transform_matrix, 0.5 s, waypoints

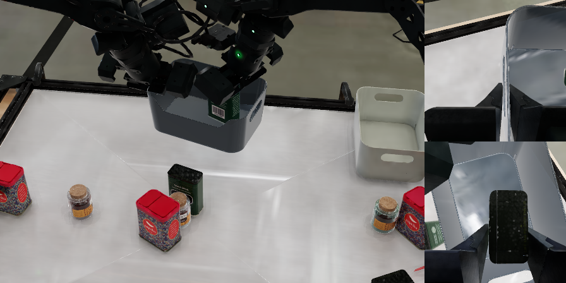R 174 -40 159, 22 30 -93, 84 -55 2, 32. L 201 90 136, 47 -21 -86, -31 -95 6, 2. Camera -747 -124 817, 76 9 -64, 12 -99 0
right matrix: 0.501 0.838 0.219 0.174 0.781 -0.546 0.303 -0.040 0.373 0.019 -0.928 0.159; gripper: 0.032
left matrix: 0.829 -0.310 0.465 0.201 -0.237 -0.949 -0.210 0.090 0.506 0.064 -0.860 0.136; gripper: 0.002

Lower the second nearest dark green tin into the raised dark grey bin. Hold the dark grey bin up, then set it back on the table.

right matrix: 0.497 0.839 0.221 0.174 0.783 -0.543 0.304 -0.040 0.375 0.022 -0.927 0.149; gripper: 0.000
left matrix: 0.830 -0.309 0.464 0.201 -0.236 -0.949 -0.209 0.090 0.505 0.064 -0.861 0.136; gripper: 0.000
